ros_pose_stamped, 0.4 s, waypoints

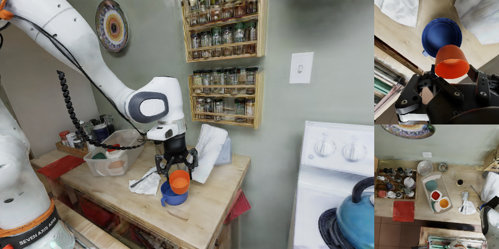R 334 -265 111, -10 -9 -99, 69 -73 0, 72. Camera -77 -593 508, 78 52 -35, 52 -85 -10
pose: {position: {x: 0.3343, y: -0.2646, z: 0.1115}, orientation: {x: 0.927, y: 0.368, z: -0.062, w: 0.023}}
gripper: {position: 0.0723}

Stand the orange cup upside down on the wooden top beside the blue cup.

pose: {position: {x: 0.2860, y: -0.3081, z: 0.1069}, orientation: {x: 0.904, y: 0.368, z: 0.204, w: -0.083}}
gripper: {position: 0.0320}
